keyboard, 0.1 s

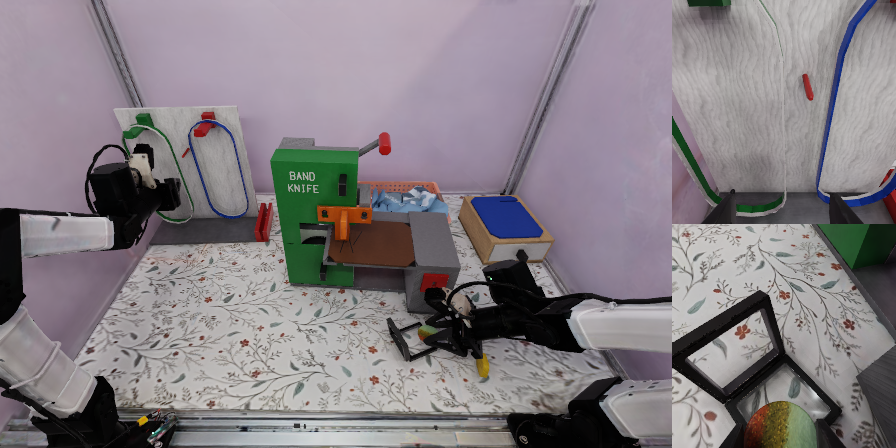R 189 592 362, -77 60 22, 28 1 96, 41. L -421 422 666, -3 18 98, 100 1 3, 57. Camera 647, -1 64 77, 100 1 0

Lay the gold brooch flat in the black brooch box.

R> a3 f5 w2 x11 L> d5 f5 s4 k2 e3 z16
